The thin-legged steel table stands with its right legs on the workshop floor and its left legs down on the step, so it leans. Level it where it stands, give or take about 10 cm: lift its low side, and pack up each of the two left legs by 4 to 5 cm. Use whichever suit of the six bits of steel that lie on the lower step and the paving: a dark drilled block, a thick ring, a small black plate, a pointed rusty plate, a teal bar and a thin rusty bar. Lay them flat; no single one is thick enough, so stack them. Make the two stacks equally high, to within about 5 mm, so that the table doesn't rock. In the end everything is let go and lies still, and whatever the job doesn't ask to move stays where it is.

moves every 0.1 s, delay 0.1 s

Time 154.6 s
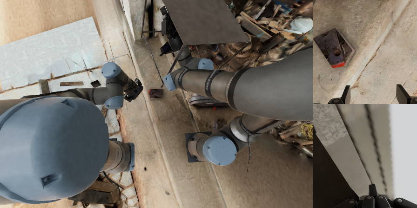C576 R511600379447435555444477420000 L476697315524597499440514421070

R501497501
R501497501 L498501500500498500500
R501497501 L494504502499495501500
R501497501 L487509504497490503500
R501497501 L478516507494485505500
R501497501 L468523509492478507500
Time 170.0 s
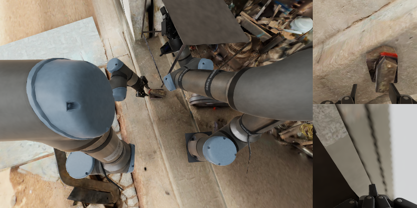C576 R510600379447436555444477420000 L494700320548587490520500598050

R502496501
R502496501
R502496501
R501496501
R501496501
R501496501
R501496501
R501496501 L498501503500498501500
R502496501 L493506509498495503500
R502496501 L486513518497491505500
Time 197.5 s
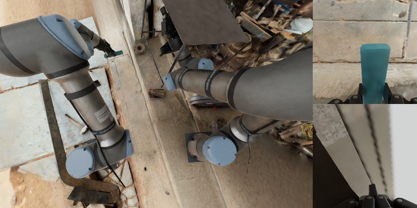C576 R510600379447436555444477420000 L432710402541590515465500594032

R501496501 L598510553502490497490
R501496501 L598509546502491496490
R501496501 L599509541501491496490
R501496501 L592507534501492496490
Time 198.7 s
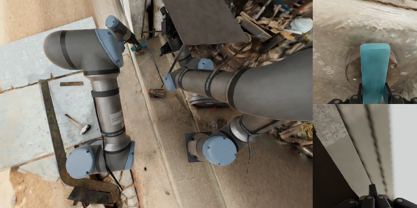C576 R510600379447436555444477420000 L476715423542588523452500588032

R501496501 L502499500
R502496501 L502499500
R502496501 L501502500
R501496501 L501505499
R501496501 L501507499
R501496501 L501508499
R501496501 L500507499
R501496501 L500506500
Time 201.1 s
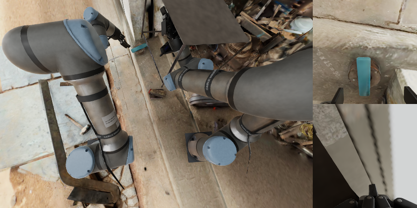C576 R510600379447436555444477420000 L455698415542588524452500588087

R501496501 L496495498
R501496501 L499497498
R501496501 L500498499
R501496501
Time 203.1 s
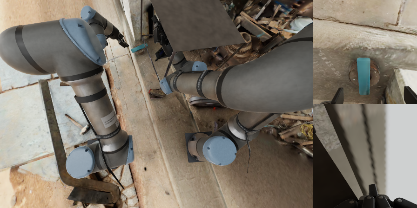C576 R501608375441439553442486420000 L453696415542587524452500588087

R485512495503500496500
R487510496502500497500
R487511496503500497500
R487511496503501497500
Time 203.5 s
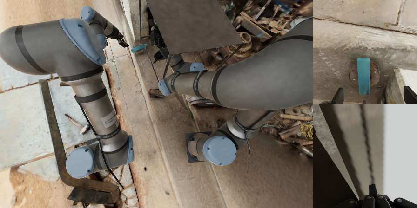C576 R497612374439440552442489419000 L453696415542587524452500588087

R486512495503501496500
R488510496502501497500
R488511496502500497500
R487512496502500497500
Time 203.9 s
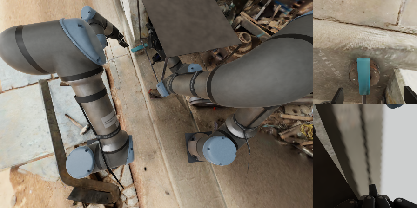C576 R494615373437441551442492419000 L453696415542587524452500588087

R487512496502500497500
R486513496503500496500
R486513496503500496500
R488511496503500497500
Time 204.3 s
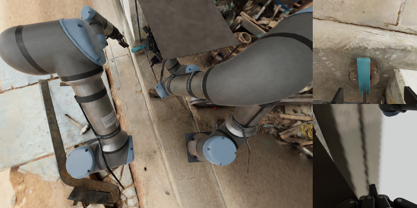C576 R491619372435443551442494419000 L453696415542587524452500588087

R489509497503500498500
R491507498502501498500
R492506498
R493506498502501499500
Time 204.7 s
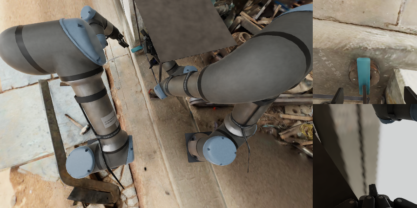C576 R488623371433445550442497419000 L453696415542587524452500588087

R494507499
R495508499
R496508500502500499500
R496511500
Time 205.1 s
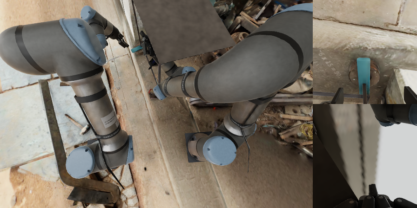C576 R486624370433444550441499419000 L453696415542587524452500588087

R498513500
R498512500
R499511500
R500510500
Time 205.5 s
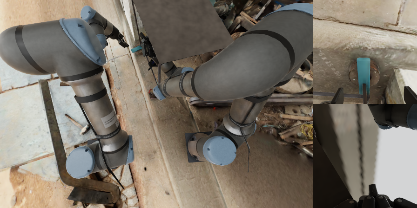C576 R486626370433445549441500419000 L453696415542587524452500588087

R500508500
R500508500500500500523
R500508500500500500523
R500508501500500500523
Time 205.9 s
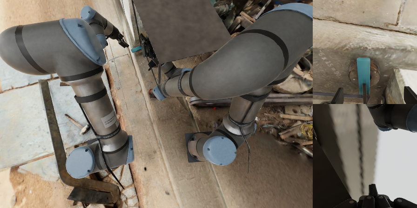C576 R486628370433445549441500419000 L453696415542588524452500588087

R500507501500500500540
R500507501500500500531
R500506501500500500521
R500506501500500500521
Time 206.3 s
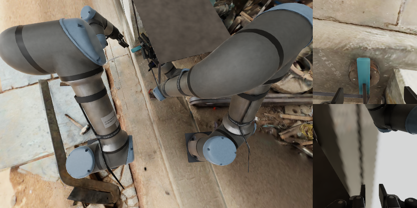C576 R486629370433445549441500419030 L453696415542588524452500588087

R500506500500500500530
R500506500500500500523
R500506500500500500522
R500505500500500500522
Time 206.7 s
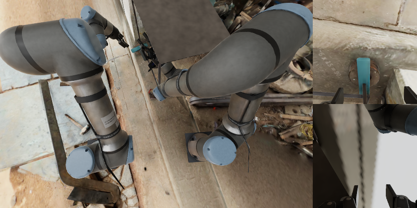C576 R486630370433445549441500419051 L453696415542588524452500588087

R500505501500500500530
R500505501500500500521
R500506501499500500522
R500505501500500500521
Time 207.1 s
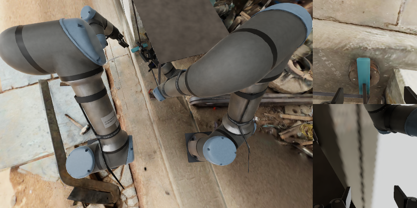C576 R486631370433445549441500419073 L453696415542588524452500588087

R500504501500500500508
R500503500
R500503500
R500502500
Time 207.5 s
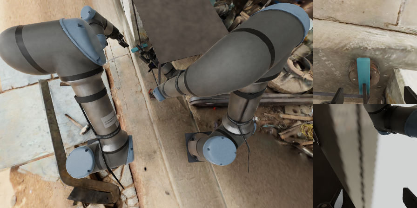C576 R486632370433445549441500419087 L453696415542588524452500588087

R500502500
R500502500
R500502501
R500502501
R510504502499501498500
R538507505497505493500
R579514505494509486500
R624521498489514480500
R610519496490512483500
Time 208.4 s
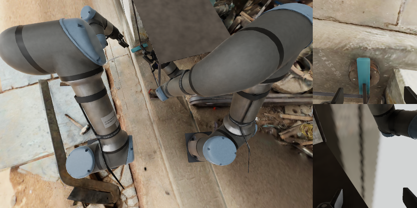C576 R493634371432449552438502421087 L453696415542588524452500588087

R635527478486515480500
R601521478489511485500
R621529458485513484500
R591522463488510488500
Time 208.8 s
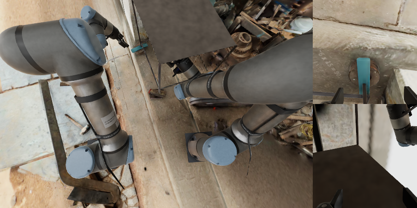C576 R523639368432466564430504428087 L453696415542588524452500588087

R605530443484512487500
R605534426482512488500
R584528436485510491500
R575527431485509493500
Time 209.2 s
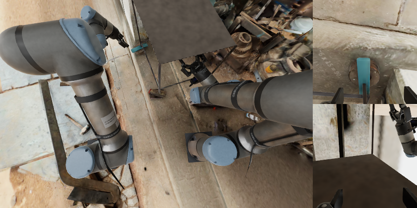C576 R548646356435482574424504435087 L453696415542588524452500588087

R554522442488507496500
R537515458491505497500
R522510472494503498500
R512505485497502499500
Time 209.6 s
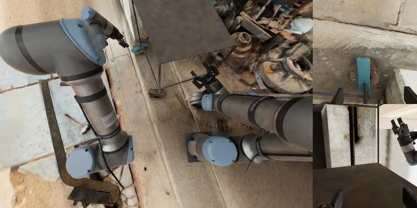C576 R562651342440493579420501439087 L453696415542588524452500588087

R506502492
R503501497
R501500498
R501500499
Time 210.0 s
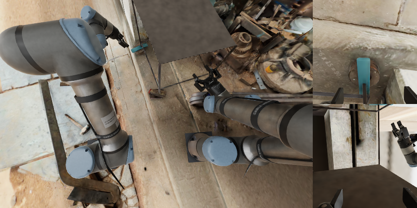C576 R564652339440495580420500440087 L453696415542588524452500588087

hold
hold
hold
hold
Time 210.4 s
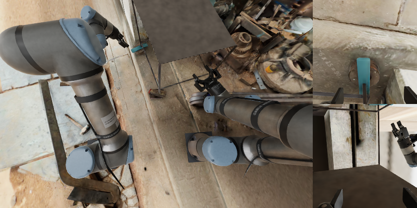C576 R564652339441495580420500440087 L453696415542588524452500588087

hold
hold
hold
hold
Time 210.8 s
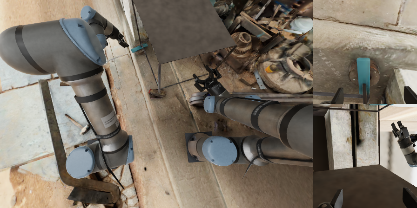C576 R564652339441495580420500441087 L453696415542588524452500588087

hold
hold
hold
hold
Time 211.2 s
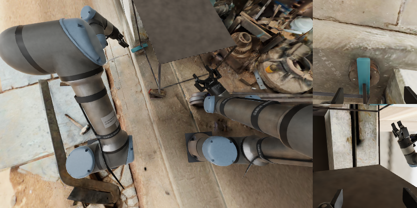C576 R564652339441495580420500441087 L453696415542588524452500588087

done
